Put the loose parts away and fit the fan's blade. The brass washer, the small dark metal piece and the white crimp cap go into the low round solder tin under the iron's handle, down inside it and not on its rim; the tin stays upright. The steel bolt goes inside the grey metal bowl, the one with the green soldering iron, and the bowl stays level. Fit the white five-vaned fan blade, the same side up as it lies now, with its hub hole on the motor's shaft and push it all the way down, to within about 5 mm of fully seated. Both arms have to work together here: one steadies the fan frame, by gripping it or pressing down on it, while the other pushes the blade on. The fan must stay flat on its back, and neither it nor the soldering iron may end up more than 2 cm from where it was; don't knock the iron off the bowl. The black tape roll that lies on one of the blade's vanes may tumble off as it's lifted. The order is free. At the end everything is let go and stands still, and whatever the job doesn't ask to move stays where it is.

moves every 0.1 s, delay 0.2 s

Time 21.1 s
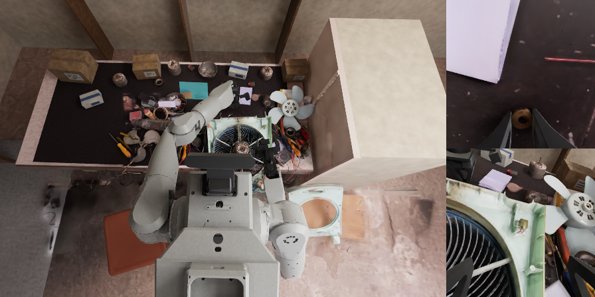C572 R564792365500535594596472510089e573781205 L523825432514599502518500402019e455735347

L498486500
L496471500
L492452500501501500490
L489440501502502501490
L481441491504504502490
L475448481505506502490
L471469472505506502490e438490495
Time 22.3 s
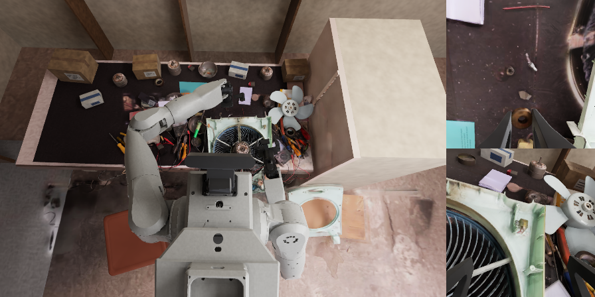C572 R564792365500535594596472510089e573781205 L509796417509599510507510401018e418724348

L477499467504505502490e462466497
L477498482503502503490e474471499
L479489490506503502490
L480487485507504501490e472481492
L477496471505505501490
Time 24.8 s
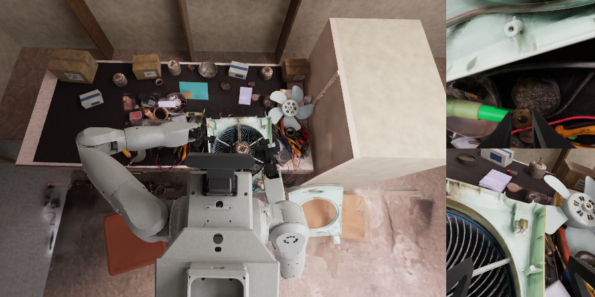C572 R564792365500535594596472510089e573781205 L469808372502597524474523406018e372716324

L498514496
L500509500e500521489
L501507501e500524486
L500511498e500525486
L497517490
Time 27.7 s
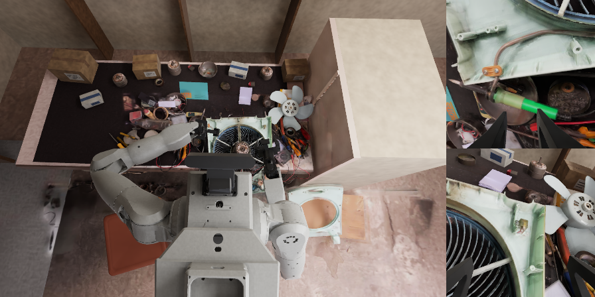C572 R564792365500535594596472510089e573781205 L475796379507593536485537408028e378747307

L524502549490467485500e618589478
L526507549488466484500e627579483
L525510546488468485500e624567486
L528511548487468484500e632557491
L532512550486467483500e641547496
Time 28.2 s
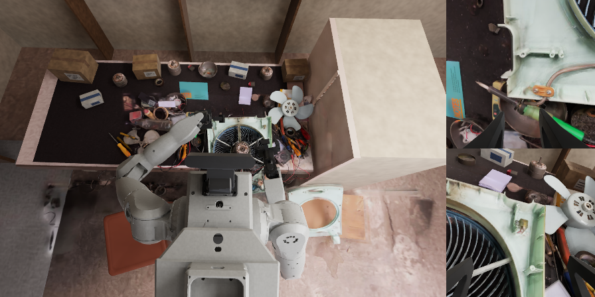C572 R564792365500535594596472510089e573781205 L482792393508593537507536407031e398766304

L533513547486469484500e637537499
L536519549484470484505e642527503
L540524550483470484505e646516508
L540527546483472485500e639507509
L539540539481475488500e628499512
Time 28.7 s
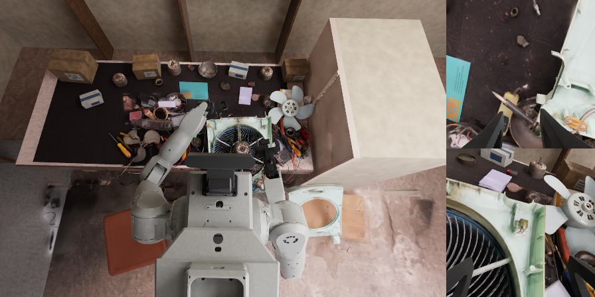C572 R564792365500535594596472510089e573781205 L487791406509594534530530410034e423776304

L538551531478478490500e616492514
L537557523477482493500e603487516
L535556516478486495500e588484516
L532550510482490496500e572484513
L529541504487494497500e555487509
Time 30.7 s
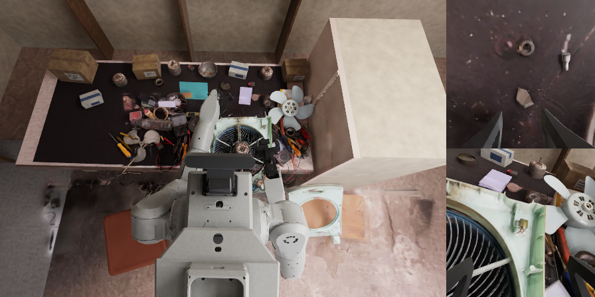C572 R564792365500535594596472510089e573781205 L499818419511599507558500418035e470773310

hold
hold
L502501500497505504500
L504503500494509508500
L504505502495508508500
L501505506498505506500
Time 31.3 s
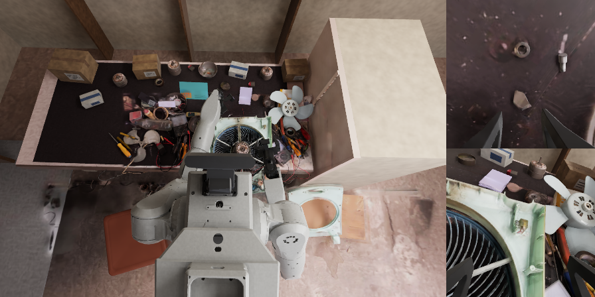C572 R564792365500535594596472510089e573781205 L500819418508600504554500416035e470772311

L499509503499502503500
L499511500
L500510498
L500509499
L500509499
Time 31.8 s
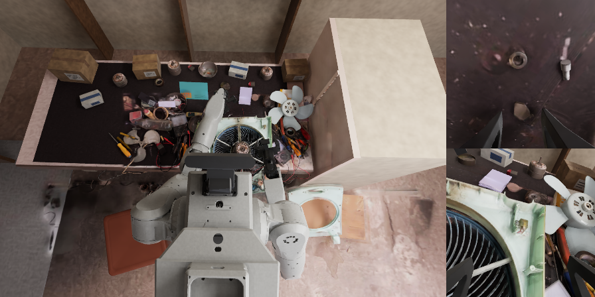C572 R564792365500535594596472510089e573781205 L501822420500600501548501412035e471769315

L500508499
L500506499
L501504499499500499464
L501502500499500499464
L499502501500500500477
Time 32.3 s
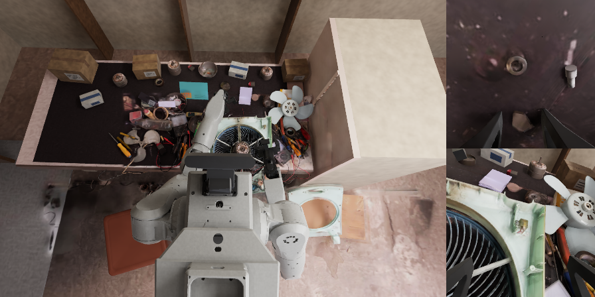C572 R564792365500535594596472510089e573781205 L501825419501600501548501412029e471769315

L499502500500500500485
L499502499500500500486
L499502499500500500486
L499502500
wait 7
L499487499
L499472499
L499455499506500499490
L496446503513501498490
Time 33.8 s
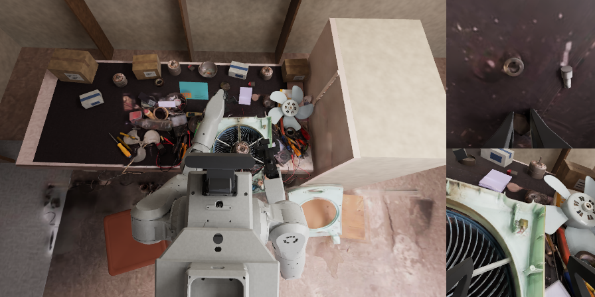C572 R564792365500535594596472510089e573781205 L502824418502600500548499412015e471770314

L493445496518502497490
L490453487519502496490
L485471475513503499490
L481483469507504502490e491520466
L479488468504505504490e493517469
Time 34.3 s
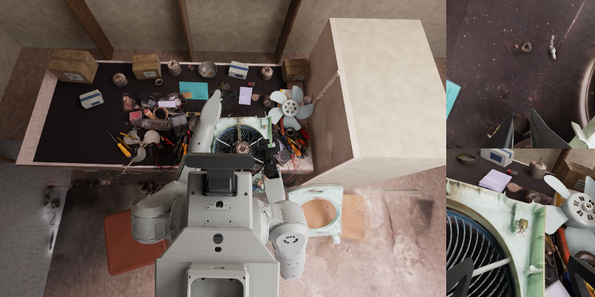C572 R564792365500535594596472510089e573781205 L499799417506597525546519413015e465777305

L480493468503504503490
L484497466503505503490
L479500466503505504490
L483502475502503503490e496510473
L483502476501503503490e499509472
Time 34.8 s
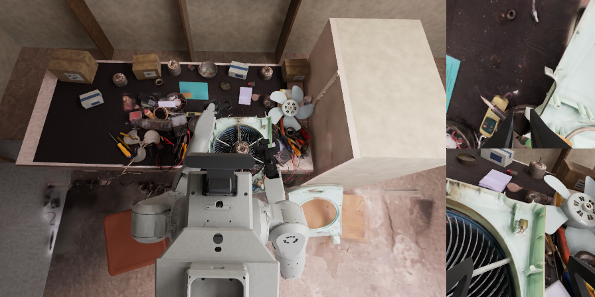C572 R564792365500535594596472510089e573781205 L490794402503595532537529412015e459785290

L487500471502504503490
L486497466504505503490
L485501475502503503490
L481503476502502503490
L481500473503504504490e489506469
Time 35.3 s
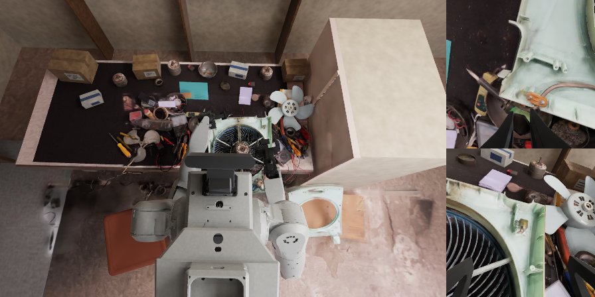C572 R564792365500535594596472510089e573781205 L482795389500593537530535411015e454790276

L480497467504505504490e487506462
L487502474501503502490
L485508476498502503490
L484510475497503504490
L481511472497504504490
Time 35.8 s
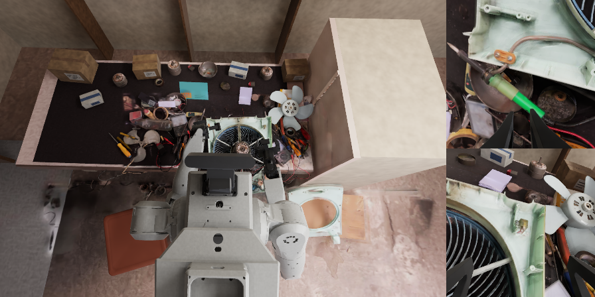C572 R564792365500535594596472510089e573781205 L474796377497592540523540411015e448792261

L486524477492503504490e498501481
L492530486489502504490e508500494
L500528493488501502490
L504517496492501500490
L501512500
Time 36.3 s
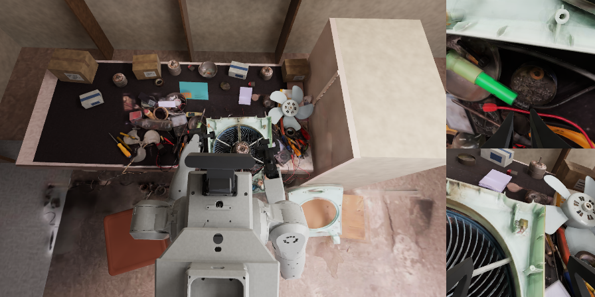C572 R564792365500535594596472510089e573781205 L466808368492596528516529406015e444793254

L501511501e510500496
L500512500e511500494
L502511498
L503508498
L501506499
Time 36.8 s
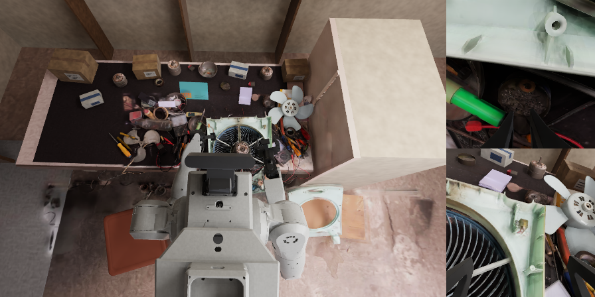C572 R564792365500535594596472510089e573781205 L466813368492596526516527405015e447793254

L501506500
L501507499
L501506499
L501503499500500500514
L500500500500500500510
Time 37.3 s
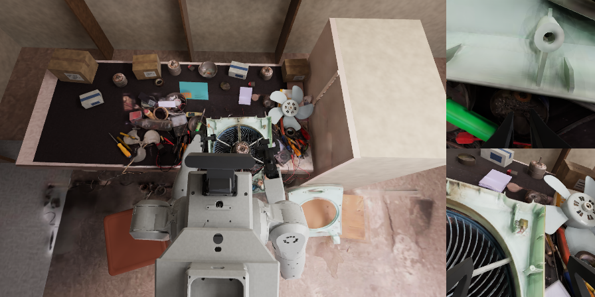C572 R564792365500535594596472510089e573781205 L466817368491596526515527405015e448793252

L500498500500500500508
L501498500
hold
hold
hold
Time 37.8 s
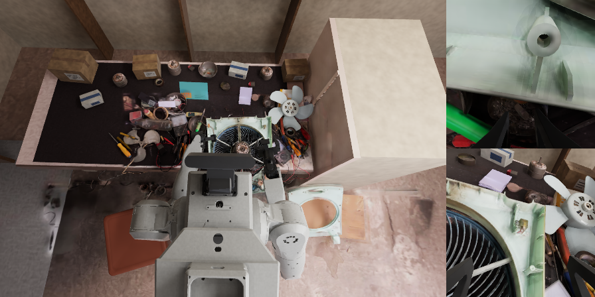C572 R564792365500535594596472510089e573781205 L466818368491596526515527405024e448793252

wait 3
L500486500
L500473499
L502458505507501498500
L503453509513501496500
L511459516513502495500
L519468522509502495500
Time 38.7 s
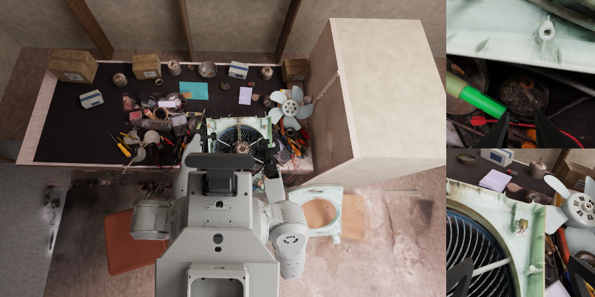C572 R564792365500535594596472510089e573781205 L468807368493595530516530406024e448793254

L524481528503502496500
L528486532499502496500
L528493531496502496500
L526495531496502496500
L527496530496502497500e503493541
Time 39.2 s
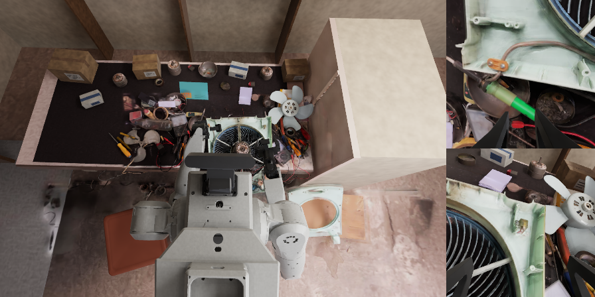C572 R564792365500535594596472510089e573781205 L477796379501593537516536408024e453792264

L528497530496503497500e499491542
L514497520498502499500
L509497522498500499505
L518500523496501498505
L526500529495502497500e500487539
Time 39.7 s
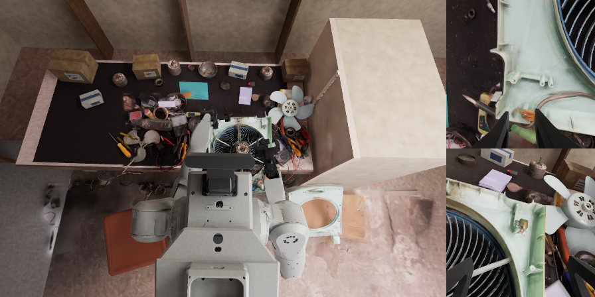C572 R564792365500535594596472510089e573781205 L489795391507595531513530405024e457788281

L519494520498502497500e490490530
L513494521498502499500
L510500526496500499500
L522502529495502497500e502483537
L530500529495503496500e500480539
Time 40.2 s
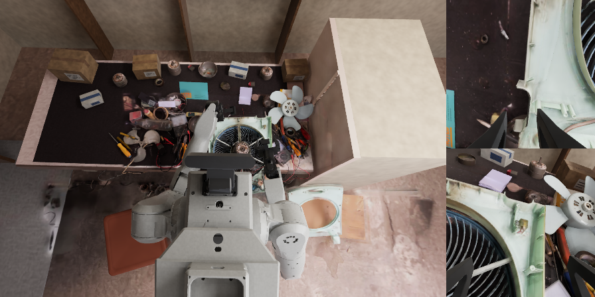C572 R564792365500535594596472510089e573781205 L498795401511596524512522403027e458784294

L524505530496502498500
L515511532495500500500
L514522519493501500500e501482527
L513527510492501501500e494486523
L505526506493501502500
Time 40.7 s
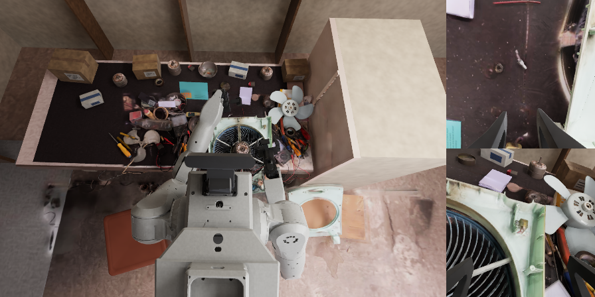C572 R564792365500535594596472510089e573781205 L509800413516598513510512401027e461775309

L493521510495499503500
L497518506497500501500
L502514502e490495508
L504511500499500500500e488496508
L499508502
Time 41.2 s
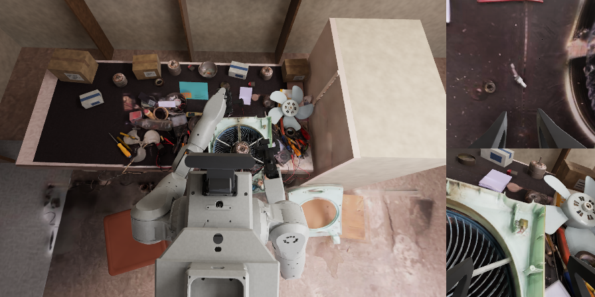C572 R564792365500535594596472510089e573781205 L512812415514599503509502400027e461771316

L492507507
L496508504500500501500
L500508501e493496506
L500508501499500500500e491496507
L498505503
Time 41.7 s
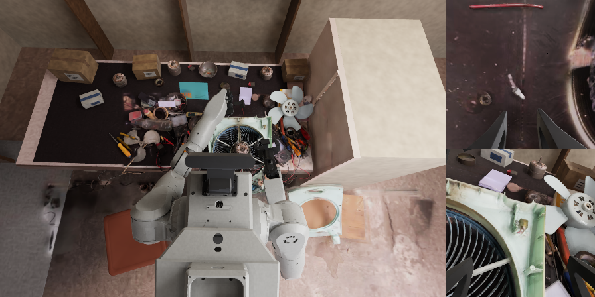C572 R564792365500535594596472510089e573781205 L514816415514599502508501400027e459770317

L494501506
L496500503
hold
hold
hold
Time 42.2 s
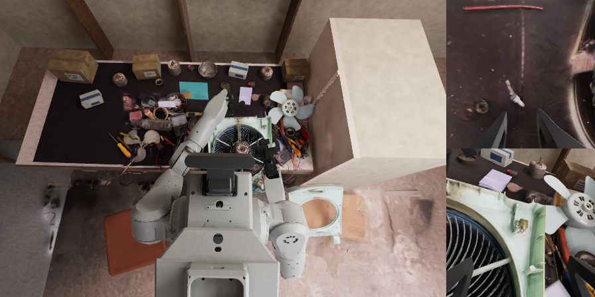C572 R564792365500535594596472510089e573781205 L514818415514599501508500400027e457769319

L500502502499496505500
L501505503499492510500
L502506503499492509500
L507506501499495505500
L505508500499498502500
L501509500
L501508500
